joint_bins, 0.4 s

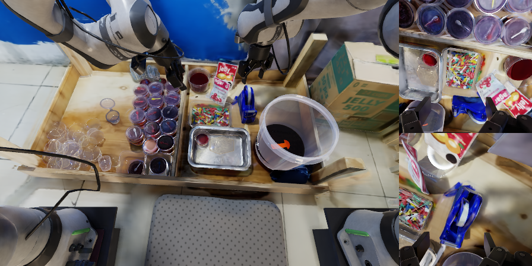R joints 33 48 -12 -93 16 130 -13, 587 -169 167, -17 -1 -99, 41 -91 -6, 77. L joints -12 24 -16 -126 -34 155 -93, 503 110 257, -1 -37 -93, 99 11 -5, 78. Camera 7 51 830, 45 0 -90, 0 -100 0

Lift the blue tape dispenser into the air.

128 136 127 138 128 124 136 225 127 128 129 128 127 128 129 226
